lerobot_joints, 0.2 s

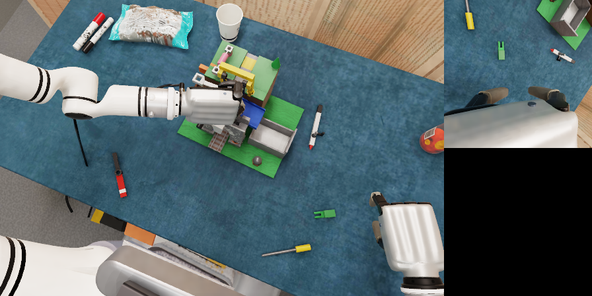R joints 31 -76 -36 -94 -83 111 -26, 292 -302 186, 32 19 -93, 79 48 37, 29, tips -4 71 125, -2 124 132, -9 86 77, -27 86 72, -46 90 69. L joints -53 -83 -9 -79 117 50 64, 433 60 172, 84 -6 -54, -5 -100 2, 10, tips -2 78 132, 0 114 138, 10 86 85, 28 87 81, 46 93 78. Camera 132 -46 767, 28 11 -95, 39 -92 0
{"right_j1.pos": 30.7, "right_j2.pos": -75.6, "right_j3.pos": -36.3, "right_j4.pos": -93.9, "right_j5.pos": -83.0, "right_j6.pos": 111.0, "right_j7.pos": -25.9, "right_grip.pos": 31, "right_thumb_x.pos": -3.8, "right_thumb_y.pos": 71.4, "right_thumb_z.pos": 125.2, "right_index_x.pos": -2.3, "right_index_y.pos": 124.3, "right_index_z.pos": 132.1, "right_middle_x.pos": -8.9, "right_middle_y.pos": 86.0, "right_middle_z.pos": 77.1, "right_ring_x.pos": -26.8, "right_ring_y.pos": 85.6, "right_ring_z.pos": 72.1, "right_little_x.pos": -45.8, "right_little_y.pos": 90.4, "right_little_z.pos": 68.8, "left_j1.pos": -52.6, "left_j2.pos": -82.9, "left_j3.pos": -8.5, "left_j4.pos": -79.3, "left_j5.pos": 116.6, "left_j6.pos": 50.0, "left_j7.pos": 64.2, "left_grip.pos": 10, "left_thumb_x.pos": -1.9, "left_thumb_y.pos": 78.1, "left_thumb_z.pos": 131.8, "left_index_x.pos": 0.0, "left_index_y.pos": 113.9, "left_index_z.pos": 138.2, "left_middle_x.pos": 9.7, "left_middle_y.pos": 85.8, "left_middle_z.pos": 85.1, "left_ring_x.pos": 27.7, "left_ring_y.pos": 87.1, "left_ring_z.pos": 80.6, "left_little_x.pos": 46.3, "left_little_y.pos": 93.3, "left_little_z.pos": 77.8}

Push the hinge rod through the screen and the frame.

{"right_j1.pos": 30.7, "right_j2.pos": -75.6, "right_j3.pos": -36.3, "right_j4.pos": -93.9, "right_j5.pos": -83.0, "right_j6.pos": 111.0, "right_j7.pos": -25.9, "right_grip.pos": 37, "right_thumb_x.pos": -3.8, "right_thumb_y.pos": 72.1, "right_thumb_z.pos": 125.0, "right_index_x.pos": -2.3, "right_index_y.pos": 123.5, "right_index_z.pos": 131.8, "right_middle_x.pos": -8.9, "right_middle_y.pos": 86.0, "right_middle_z.pos": 77.0, "right_ring_x.pos": -26.8, "right_ring_y.pos": 85.6, "right_ring_z.pos": 72.1, "right_little_x.pos": -45.8, "right_little_y.pos": 90.4, "right_little_z.pos": 68.8, "left_j1.pos": -52.7, "left_j2.pos": -84.0, "left_j3.pos": -8.2, "left_j4.pos": -76.7, "left_j5.pos": 117.3, "left_j6.pos": 51.5, "left_j7.pos": 63.0, "left_grip.pos": 0, "left_thumb_x.pos": -1.9, "left_thumb_y.pos": 78.0, "left_thumb_z.pos": 131.9, "left_index_x.pos": 0.0, "left_index_y.pos": 113.8, "left_index_z.pos": 138.1, "left_middle_x.pos": 9.7, "left_middle_y.pos": 85.8, "left_middle_z.pos": 85.1, "left_ring_x.pos": 27.7, "left_ring_y.pos": 87.1, "left_ring_z.pos": 80.6, "left_little_x.pos": 46.3, "left_little_y.pos": 93.3, "left_little_z.pos": 77.9}
